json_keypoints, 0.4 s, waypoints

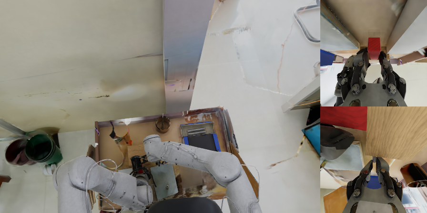R 403 28 41, 0 -1 -100, 98 22 0, 8. L 335 112 49, 48 2 -88, -5 100 -1, 26. Camera 185 26 1280, 38 -3 -93, -8 -100 0
{"right": {"points": [402.9, 28.9, 161.3, 389.3, 24.5, 41.4, 417.0, 30.6, 41.3]}, "left": {"points": [277.9, 110.1, 154.7, 333.8, 135.1, 49.0, 336.1, 89.4, 49.4]}}

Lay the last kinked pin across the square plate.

{"right": {"points": [401.3, 11.7, 161.4, 391.6, 9.5, 41.4, 411.1, 14.0, 41.4]}, "left": {"points": [277.8, 110.0, 154.7, 334.3, 122.2, 49.0, 335.3, 102.2, 49.2]}}
